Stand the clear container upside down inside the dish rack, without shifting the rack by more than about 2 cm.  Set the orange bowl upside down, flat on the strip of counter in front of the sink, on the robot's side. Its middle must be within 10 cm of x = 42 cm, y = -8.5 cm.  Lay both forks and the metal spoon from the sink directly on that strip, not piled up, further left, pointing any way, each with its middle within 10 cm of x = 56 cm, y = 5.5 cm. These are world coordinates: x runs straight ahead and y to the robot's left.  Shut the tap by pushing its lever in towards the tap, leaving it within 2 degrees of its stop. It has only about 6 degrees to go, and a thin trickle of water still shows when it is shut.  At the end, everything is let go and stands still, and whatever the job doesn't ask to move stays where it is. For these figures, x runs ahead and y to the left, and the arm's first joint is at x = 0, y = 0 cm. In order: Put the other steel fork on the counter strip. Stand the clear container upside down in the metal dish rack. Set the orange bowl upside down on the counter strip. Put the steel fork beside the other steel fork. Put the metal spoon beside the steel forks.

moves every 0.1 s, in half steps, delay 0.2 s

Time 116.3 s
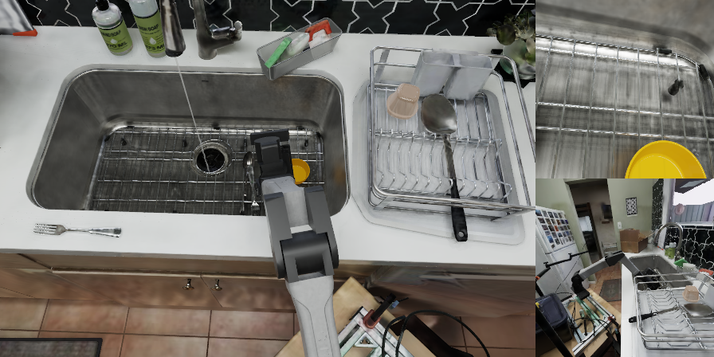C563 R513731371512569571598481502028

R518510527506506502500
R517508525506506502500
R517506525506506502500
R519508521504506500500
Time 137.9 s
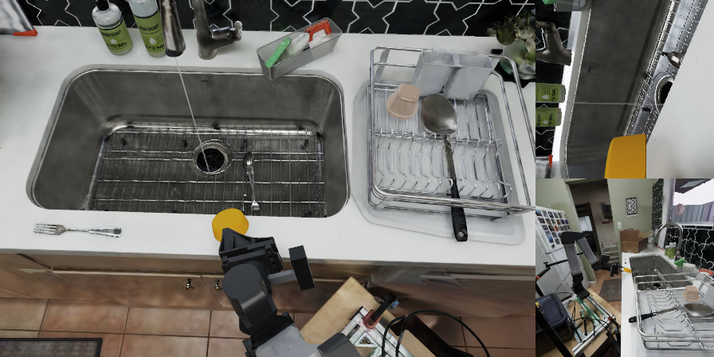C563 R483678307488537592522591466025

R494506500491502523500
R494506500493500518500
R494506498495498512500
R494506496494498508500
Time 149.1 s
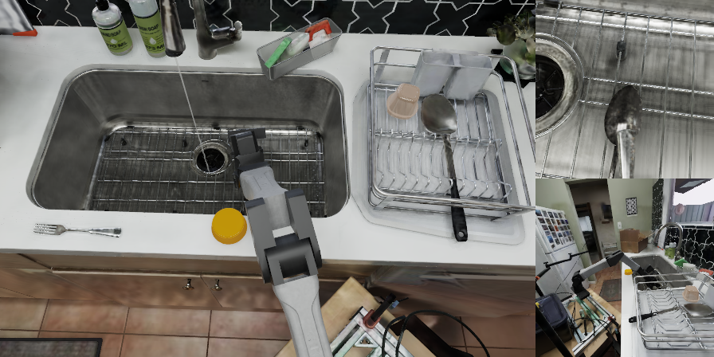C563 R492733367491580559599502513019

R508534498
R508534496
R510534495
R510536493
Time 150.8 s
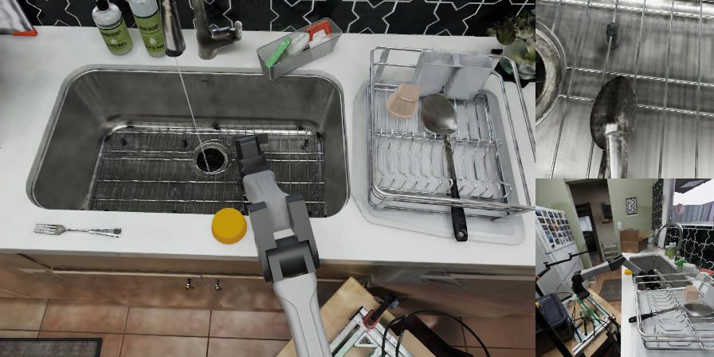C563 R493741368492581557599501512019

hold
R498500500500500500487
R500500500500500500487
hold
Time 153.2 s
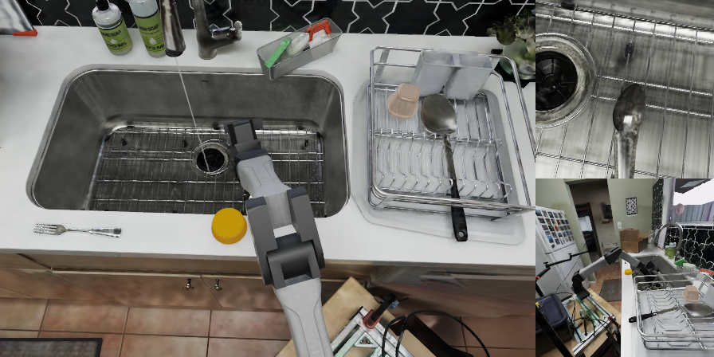C563 R489721364489584554598501519008

R429358480510474503500
R425342476512472503500
R433358492516478507500
R424342496519476509500
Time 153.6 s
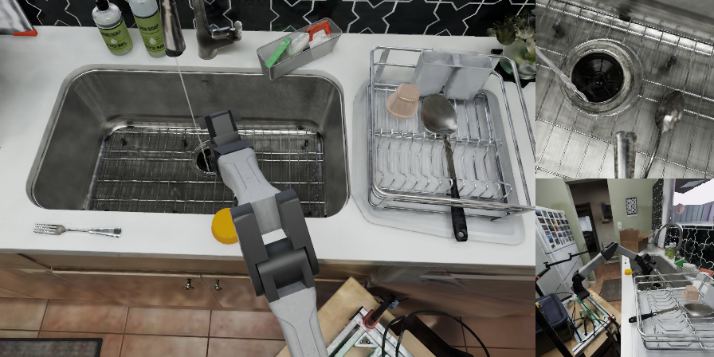C563 R479709359483585551595501531008

R421336485516470507500
R437358492517476509500
R423342490521470511500
R444366495519478511500
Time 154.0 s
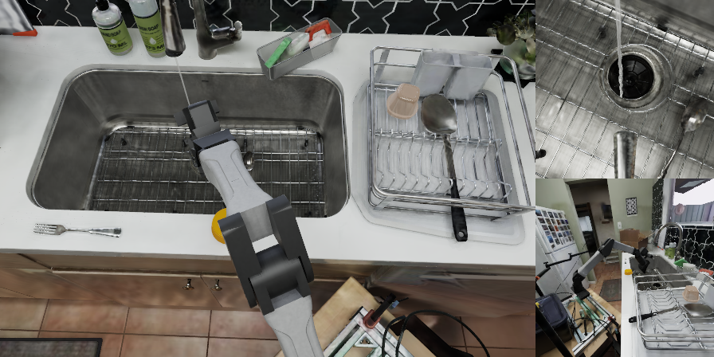C563 R472699355478585547591501541008

R437366478519470509500
R428362460516460507500
R425370442514450507500
R420378437517444509500
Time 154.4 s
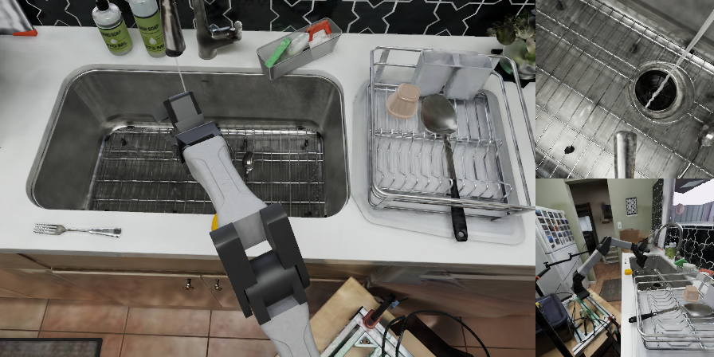C563 R464689353471584546586501552008

R430396430514444507500
R447422419508444504500
R455448412504444502500
R457460410502442500500
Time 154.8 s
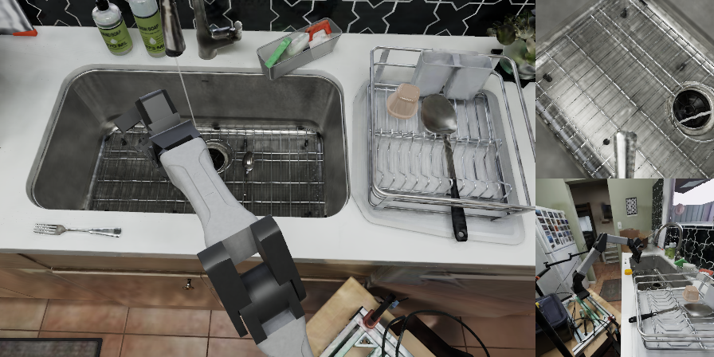C563 R452678343458583538568501574008

R457458408504442500500
R453450411506442504500
R453442411506442506500
R453440413506442506500
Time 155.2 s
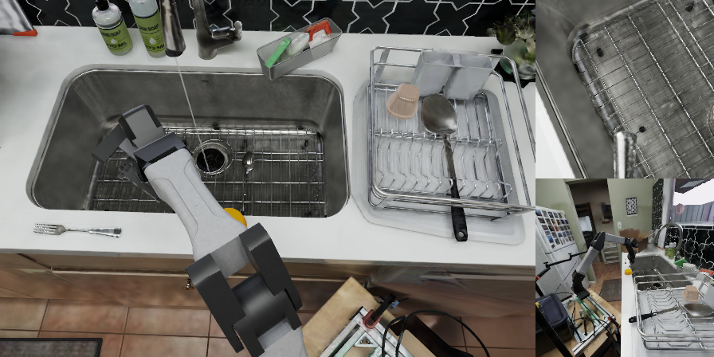C563 R447679331453586522545502589008

R455442414506442506500
R455446414506444506500
R460466424508450506500
R464478440508458508500
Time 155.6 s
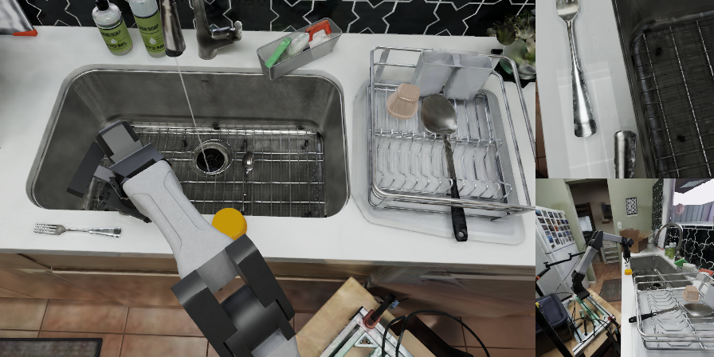C563 R440679318451587505518505598008

R475484453506468508500
R486490473506480508500
R491494484506488508500
R495498486506494506500
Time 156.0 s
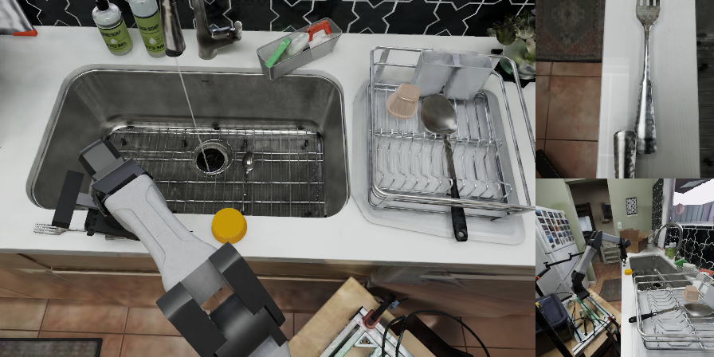C563 R436681310451587495500505600008

R497490486504496506500
R497488486502496506500
R495484488504496506500
R493488488504496506500
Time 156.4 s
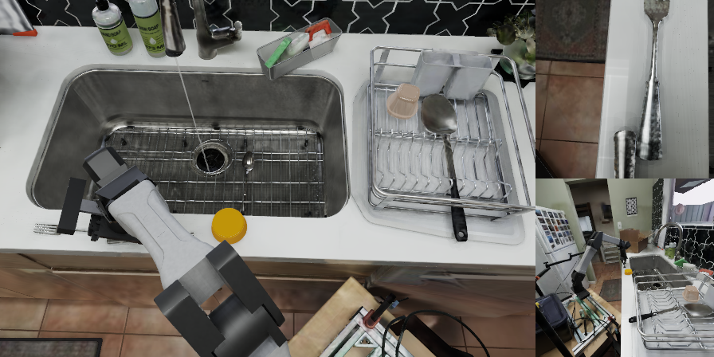C563 R435685309450586495496504600008

R497486488
R497488488
R495490488
R497494488
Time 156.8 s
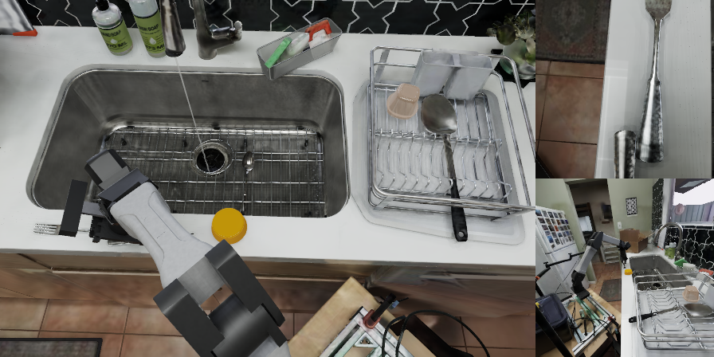C563 R435686309449586495495503600008

R497492486
R499490486
R499490486
R499490486
R499490486
R499490486
R499490486
R499490486
R499490486500498502522
R499490486500498502522
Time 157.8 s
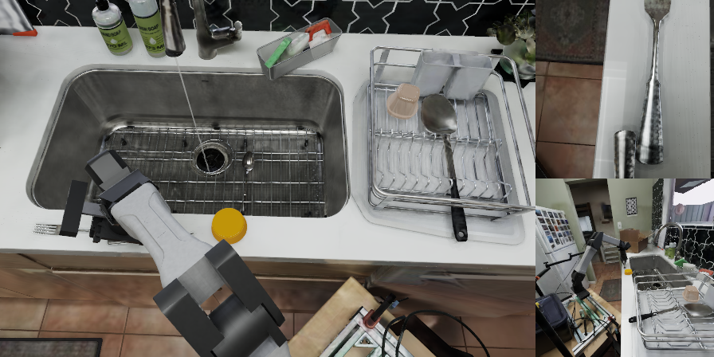C563 R435687310449586495495503600008

R499490486500498502514
R500492492
R500492492
R500492492
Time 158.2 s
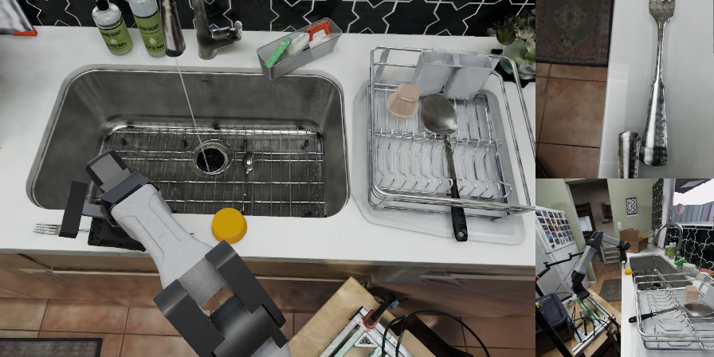C563 R434687309448585495495503600031

R500492494
R500492496
R500492498
R500492498
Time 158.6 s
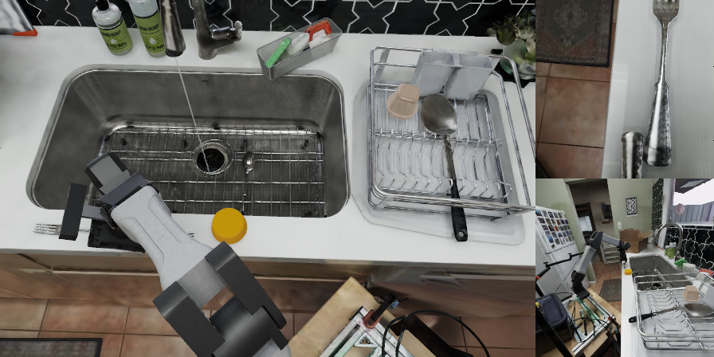C563 R434687308448585495494503600030

R500492500
R500492502
R500492504
R500492504
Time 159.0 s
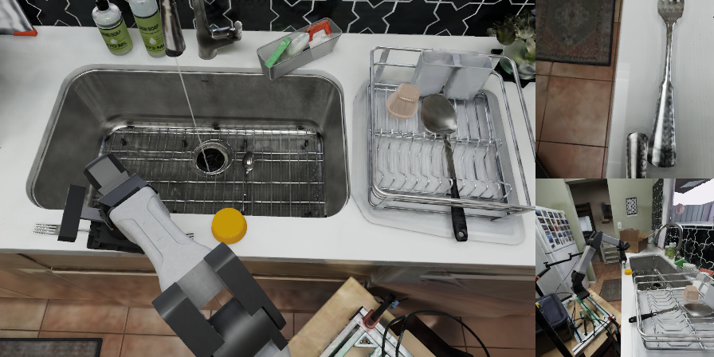C563 R434687308449586494493503600030

R500494504
R500496504
R500498504
hold
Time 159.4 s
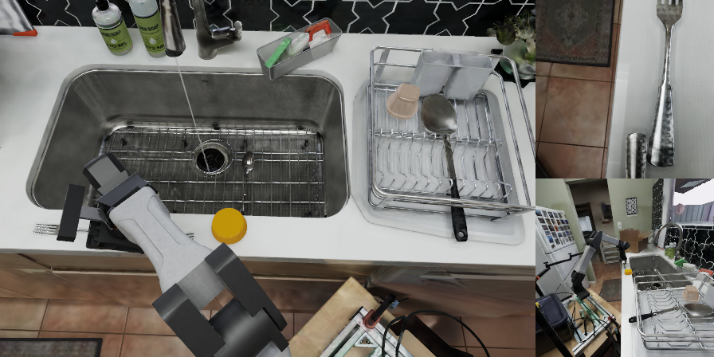C563 R434686308448585494493502600030

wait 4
R500502502
R500504502
R498506502500500500484
R500506502500500500484
R498504502
R500506502
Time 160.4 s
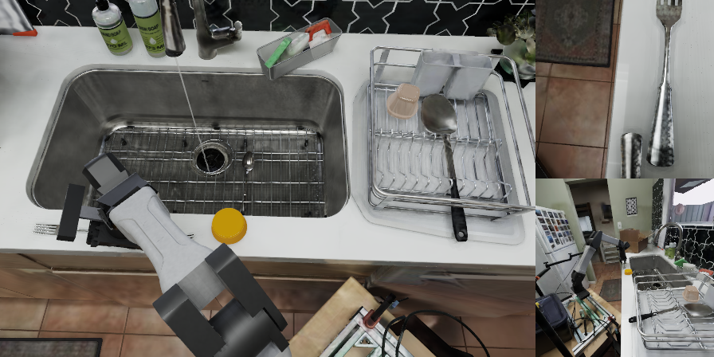C563 R434685308448585495494503600018

R498506502
R498506500
R498506500
R500506502500500500507
R500506502500500500507
R500506500500500500505
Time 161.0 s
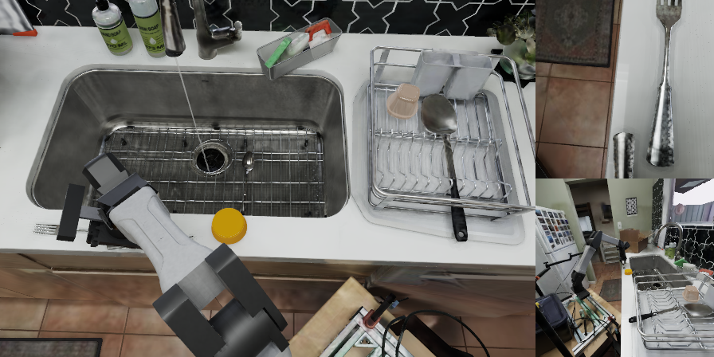C563 R434685308448585495494503600016

R500506500
R502506498
R502506498
R502506498
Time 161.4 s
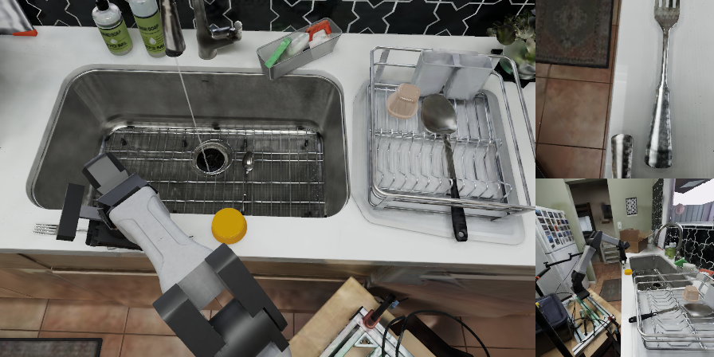C563 R434685308448585495494502600022

R502506498
R502506498
R502506498
R502506498
R502506498
R502506498
R502506498
R502504498
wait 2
R500498500
R500492500
R500484500
R500476500
R496462504
R492448508
R493418520508506508500
R498394528509510510500
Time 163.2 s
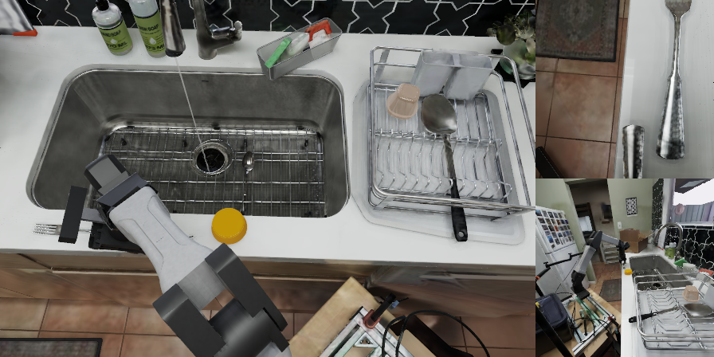C563 R436686306451587492494506600022

R515406547511526511500
R526420573515538515500
R543440582515550513507
R560464571506554508507
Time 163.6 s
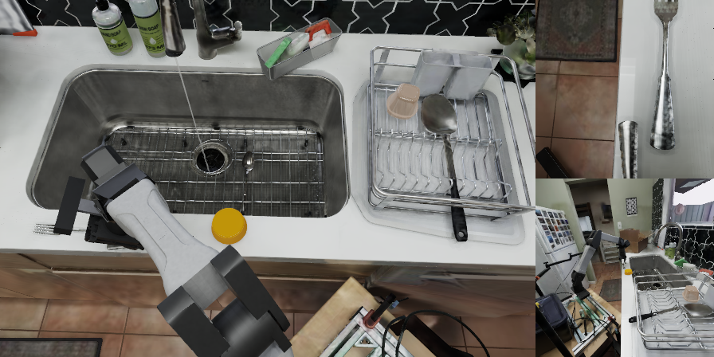C563 R437681306451587492497507600022

R562478561502554506508
R559480559502554506500
R558474561504554508507
R556468563506554508505
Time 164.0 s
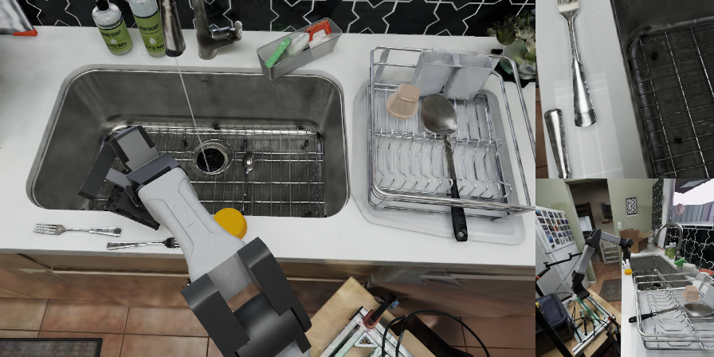C563 R445679320446583511526503597030

R556464565506554508506
R558466565506556508500
R558468565506556508506
R560470563506556508505
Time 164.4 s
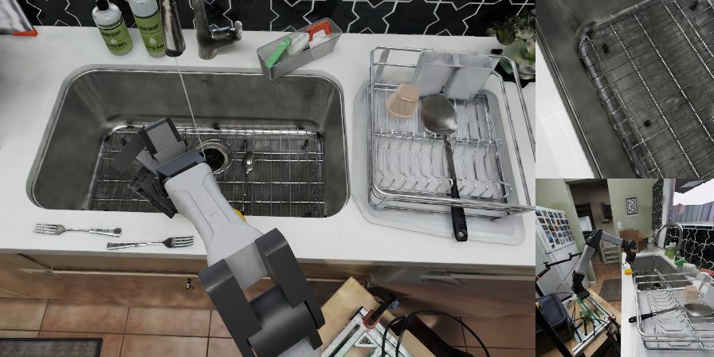C563 R454681329449582526550504586037

R558476563506556508507
R560486563506556508500
R560504561504556508505
R561522557502556506500
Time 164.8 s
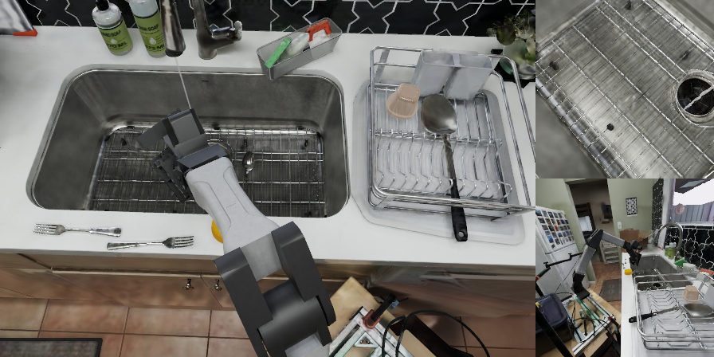C563 R461681338454580539569504572043

R561546551498554504500
R559570545496552504500
R550574527492542500500
R549582521490538501500
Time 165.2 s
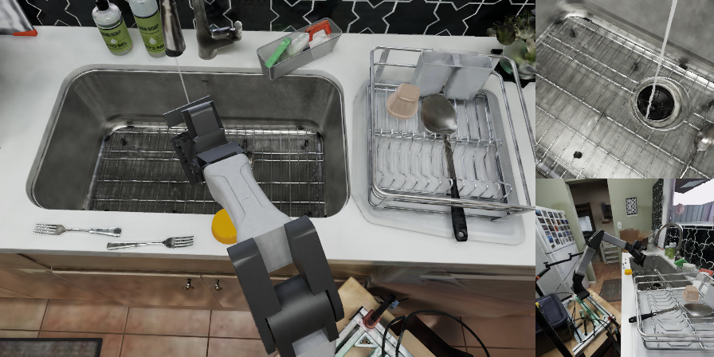C563 R469681348462575555585506552047

R546580527494538502500
R544574532498538502500
R550584527496540500500
R550588527494540500500
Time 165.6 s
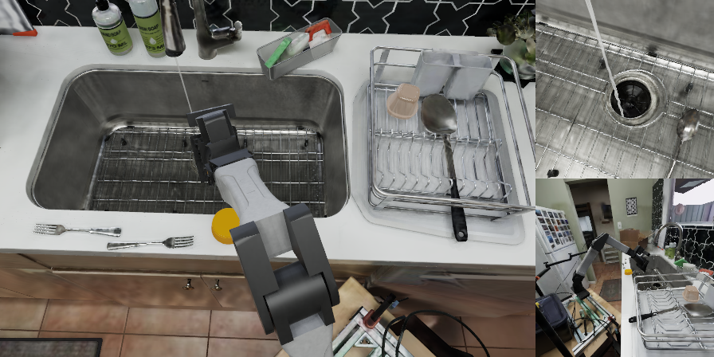C563 R475692353472574561594509532047

R548586525494538502500
R544578528496536502500
R538556532502532502500
R528536536504528502500
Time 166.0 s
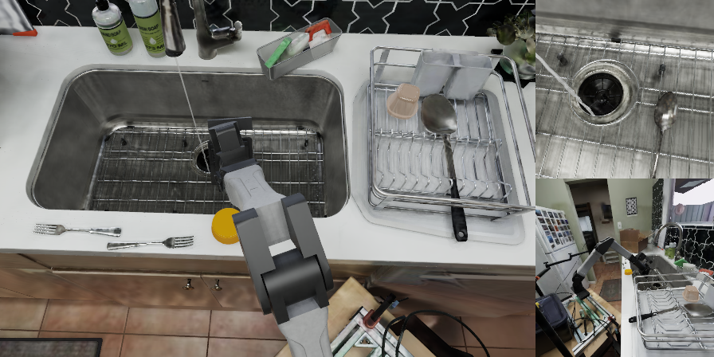C563 R482706356483576563598510514047

R522520539506522504500
R518512539506520504500
R516510535506516502500
R514508531506514502500
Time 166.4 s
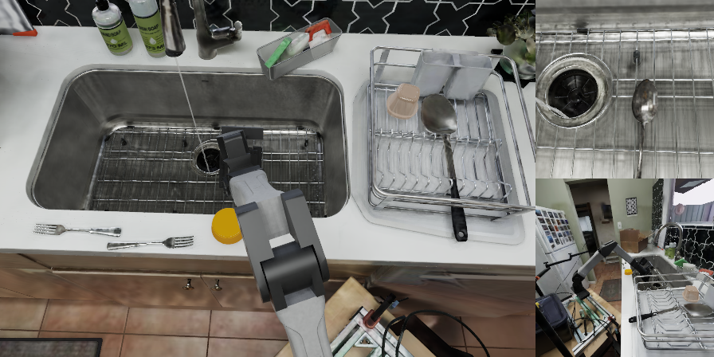C563 R485714357489577563599511503047

R512510527506512500500
R511506525506512500500
R512506527506510500500
R512506527506510502500
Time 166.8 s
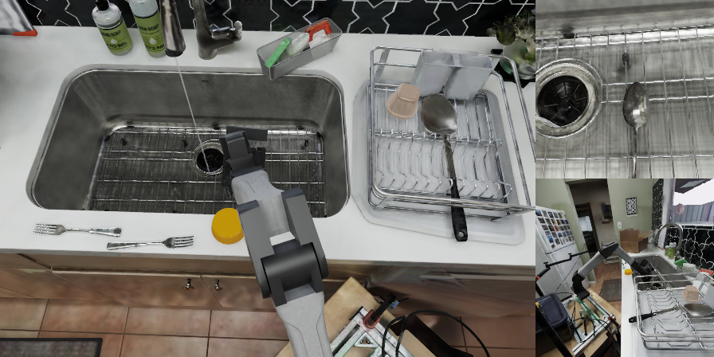C563 R487717359493576564599512497047

R512504527504510502500
R509502523504508500500
R507498522504506500500
R507496520504504500500
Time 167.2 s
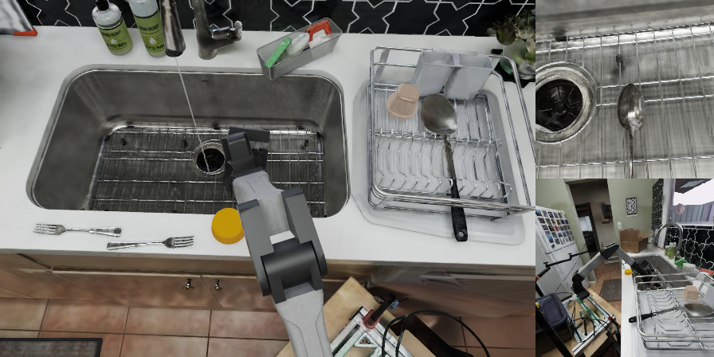C563 R488719360494576565599513494047

R505496518
R505496518
R505498514
R505500510
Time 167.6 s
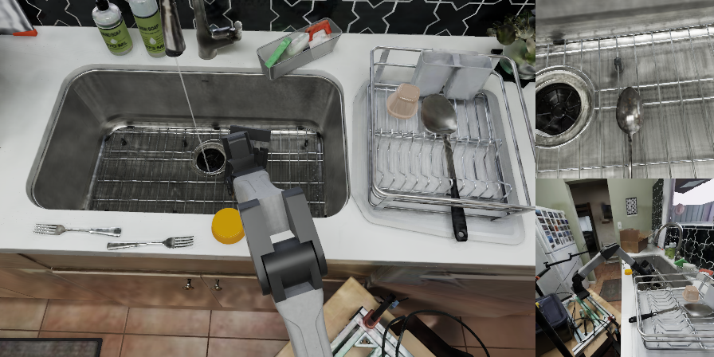C563 R488719361495575565599513493047

R502502504
hold
hold
hold
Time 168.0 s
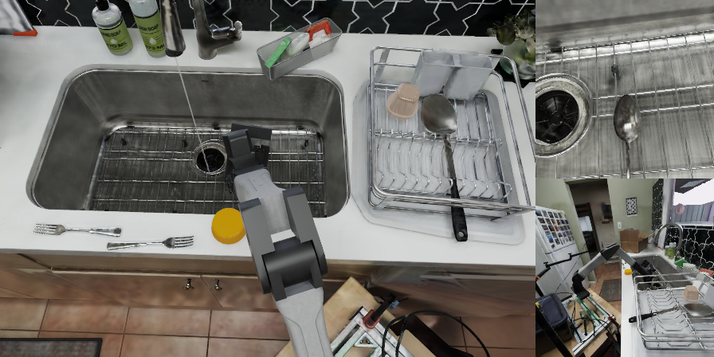C563 R489719363496575567599513492047

hold
R500502504
R500506508
R501514516502500500500
R501522524504500498500
R502538542508500498500
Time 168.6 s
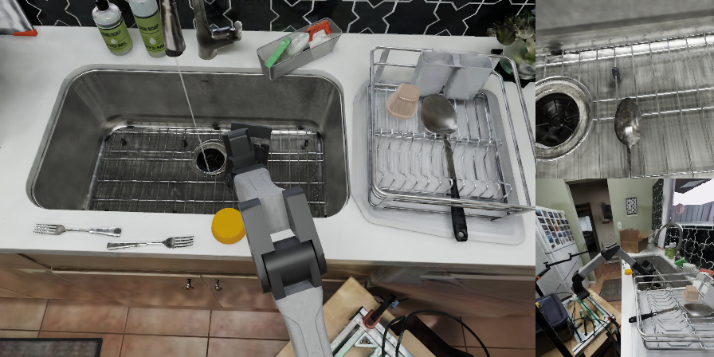C563 R488719364496574567599513492047

R503546558512500497500
R505540550510500497500
R507540548508498496500
R505534550510498495500
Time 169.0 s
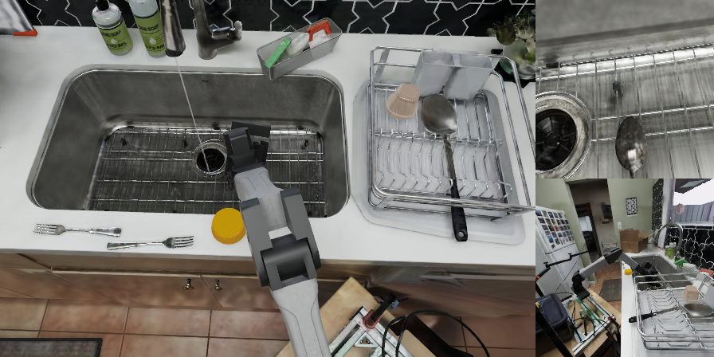C563 R488726371496571570599514491047

R503528544510498495500
R504528528506498496500
R503528518
R505528512
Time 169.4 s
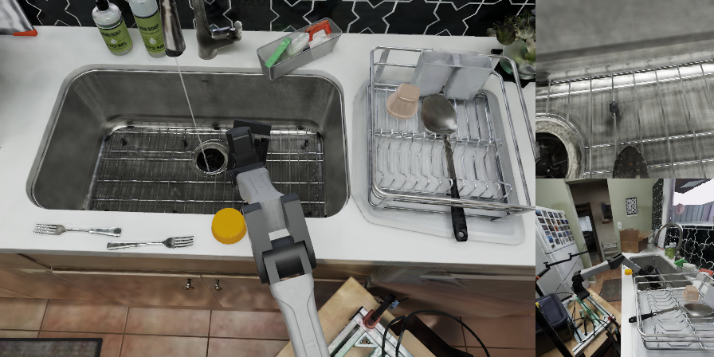C563 R488732379497567574599514492047

R505526510
R504518506
R504516504
R502514506
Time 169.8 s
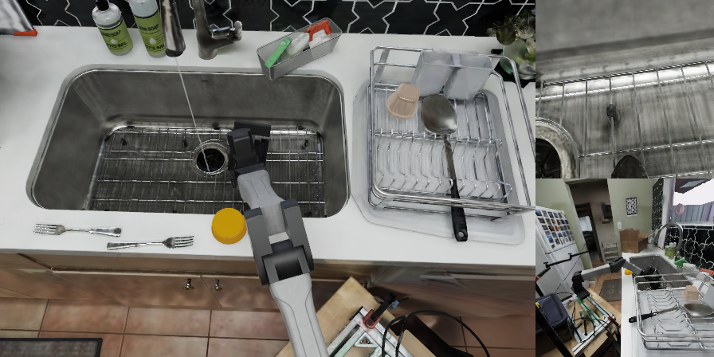C563 R488736382497566575599514492047

R502516506
R504514502
R504516500
R504516502
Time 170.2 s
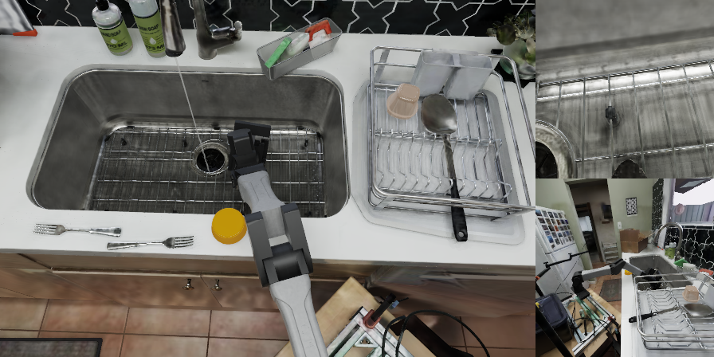C563 R488738383497566575599514492047

R504514504
R504512500
R504508498
R504504498
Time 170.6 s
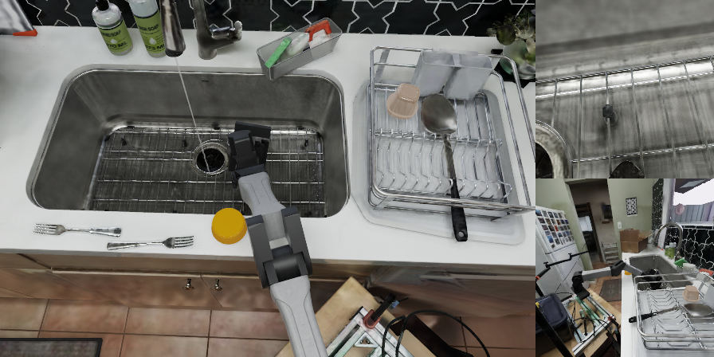C563 R488740383497566575599514491047

hold
hold
R502502500500496498495
R500502498500498498495
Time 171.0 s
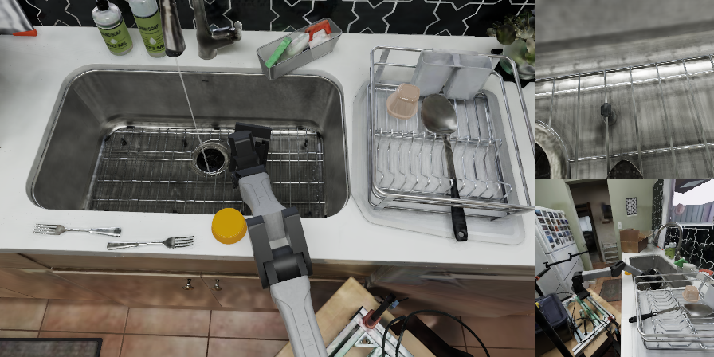C563 R489741383497566575599513492047

R498502498500498500491
R498502498500498500491
R498502498498498500495
R498502498498500500491
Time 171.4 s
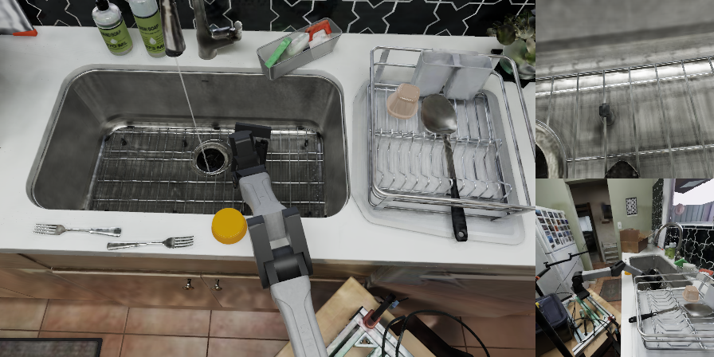C563 R489741383497566575599512493035

R496502498500500502491
R496500500500500502491
R498502500500500502495
R498502498500500500495
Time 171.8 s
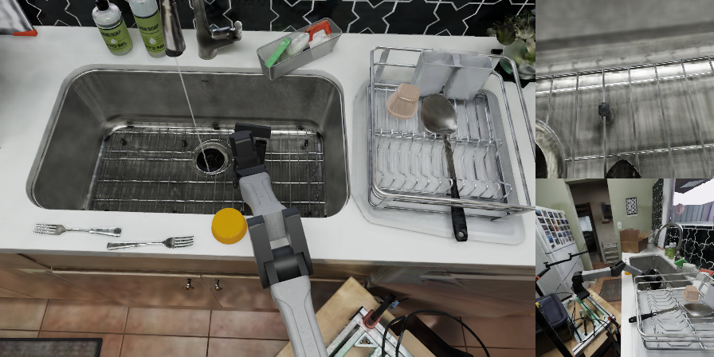C563 R489741383497567575599512493028

R498500498500500500495
R498502498500500500505
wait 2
R498500502
R500498504502498500500
R501492510504494500500
R501490514508492500500
R503486518508490500500
